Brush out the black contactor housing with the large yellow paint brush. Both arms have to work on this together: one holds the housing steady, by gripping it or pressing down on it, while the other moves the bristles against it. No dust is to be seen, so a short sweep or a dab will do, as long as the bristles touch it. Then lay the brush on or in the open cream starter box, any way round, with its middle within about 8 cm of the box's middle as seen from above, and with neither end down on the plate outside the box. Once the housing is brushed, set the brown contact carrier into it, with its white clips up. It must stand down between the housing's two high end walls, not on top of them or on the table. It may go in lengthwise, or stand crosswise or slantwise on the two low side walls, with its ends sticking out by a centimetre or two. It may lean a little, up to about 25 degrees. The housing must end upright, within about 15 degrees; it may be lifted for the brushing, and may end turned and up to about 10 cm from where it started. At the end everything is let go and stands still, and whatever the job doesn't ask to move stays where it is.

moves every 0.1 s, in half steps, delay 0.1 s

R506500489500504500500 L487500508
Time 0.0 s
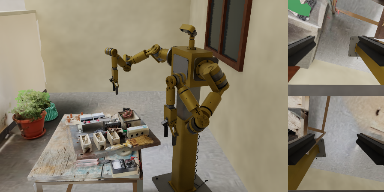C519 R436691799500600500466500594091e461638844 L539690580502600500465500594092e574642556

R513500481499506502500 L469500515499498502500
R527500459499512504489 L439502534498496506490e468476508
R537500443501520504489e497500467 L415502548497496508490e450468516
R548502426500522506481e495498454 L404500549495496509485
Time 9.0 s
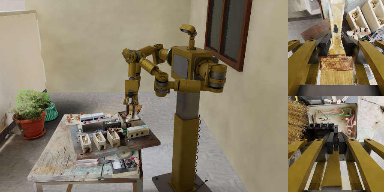C519 R479678707488599495464500593010e476611772 L479670642496597474401500515028e528603624

R447508553500436500492 L496486492500522500490
R446508557500432500492 L496492499500534500490
R445510559499432502492 L500502506501544498490
R445510559499434502492 L500510511501552498490e500510458
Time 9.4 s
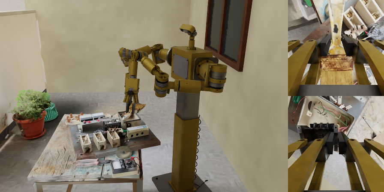C519 R470680717492599489420500561010e465613788 L478668641491597475406500535028e528602620

R445508559500434500492 L500512511500554500490e502512454
R445508559500434500492 L500512506500554500490
R446508557502434501492 L501514509500556500490
R448508558502434501492 L501512509500554500490
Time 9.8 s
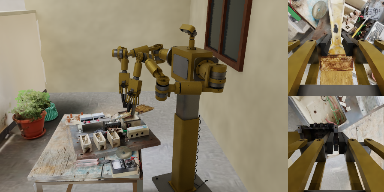C519 R459681728499599486400500508010e457613804 L478670644482597481430501572028e528605611

R454522552500444500492e489512549 L503512510503554499490
R459534545500454500492e493520542 L503512510503554499490
R473566533501476498492 L501514509500554500490
R481588523501494498492 L501514509500554500490
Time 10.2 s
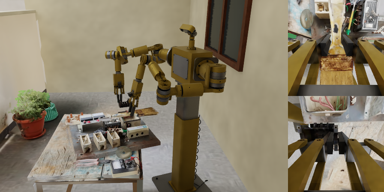C519 R450689738504599486406499466010e456617814 L478673647476597492473501596028e530609602

R491592520 L503514510501554498490
R494586517 L503512510501554498490
R498562512 L501510509502548501490
R502538507 L502510507502542501490
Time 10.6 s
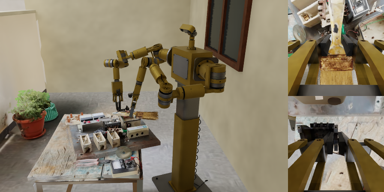C519 R448706741504599487406500465010e457624818 L478675650476597503515500599028e532611596

R501522503 L503508503501528498490
R499510502 L499506502500516500490
R501506503500500500524 L499502502500508500490
R502502501500500500524
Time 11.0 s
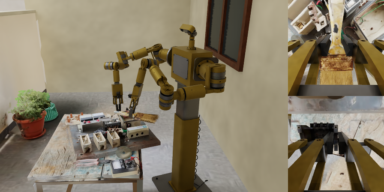C519 R448709741505599487406500465011e457626819 L478676651477597507530500595028e533612594

R499500502500500500519
hold
hold
hold
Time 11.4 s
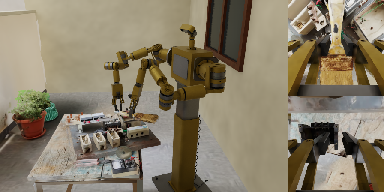C519 R448709741504599487406500465031e457626819 L478677651477597508531500595028e533613593

hold
R499490502
R499478502
R498454495
R495432485
R490424456496500499500
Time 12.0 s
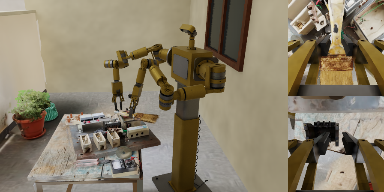C519 R448703742505599488406500465031e456623818 L478677651477597508531500595028e533613593

R489424435495500496500
R490446414493500495500
R488466396491500495500
R491486395491500495495
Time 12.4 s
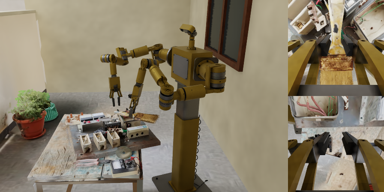C519 R444690725508598484406502466031e458614803 L478677651477597508531500595028e533613593

R493496395491500495495
R497500425495500496495
R504498448497500497500
R503498473
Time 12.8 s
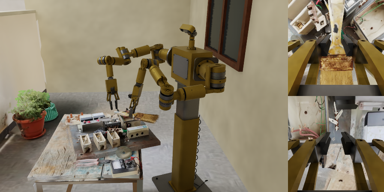C519 R442690709511597479406503466026e463610789 L478677651477597508531500595028e533613593

R505496493
hold
hold
hold
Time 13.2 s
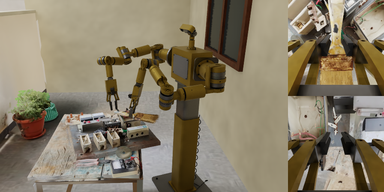C519 R442689708511597479406503465026e464609787 L478677651477597508531500595028e533613593

hold
R501512498
R501522496498498499500
R504534495496496499500
R505544493
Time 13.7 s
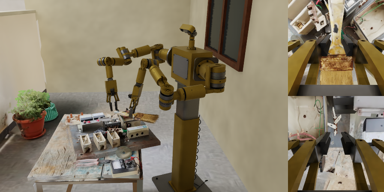C519 R443693707511597477407502464026e465611787 L478677651477597508531500595028e533613593

R506544494
R509540493
R508538490
R508538490
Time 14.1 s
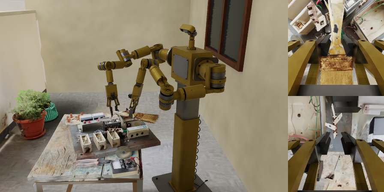C519 R443700705511597477407502464026e465615787 L478677651477597508531500595028e533613593

R509534493
R506532494
R506530494
R506526494
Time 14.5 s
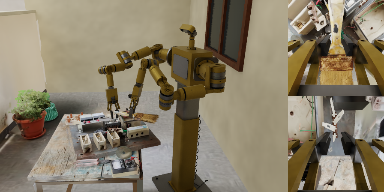C519 R444708704511597477407502464026e467617785 L478677651477597508531500595028e533613593

R504518495
R506512496
R503506497499500497474
R503502499499500497474
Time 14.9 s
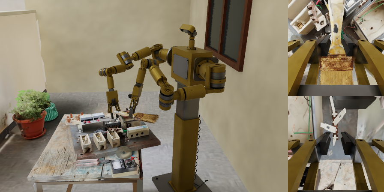C519 R445711703512597477407503464021e468618784 L478677651477597508531500595028e533613593

R502500501500500500486
R500500500500500500486
R500500500500500500487
R498478506
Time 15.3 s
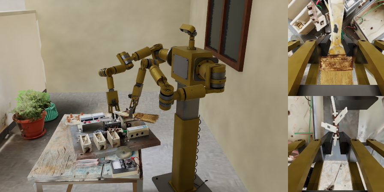C519 R445711703512596477407503463015e468618784 L478677651477597508531500595028e533613593

R494456511
R485426518
R483402524
R483418519
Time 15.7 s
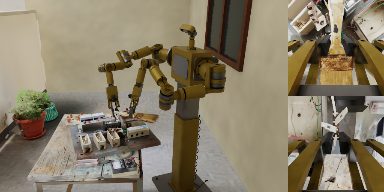C519 R444697707513596477407504463015e465614787 L478677651477597508531500595028e533613593

R485440512
R492468506
R496490501
hold
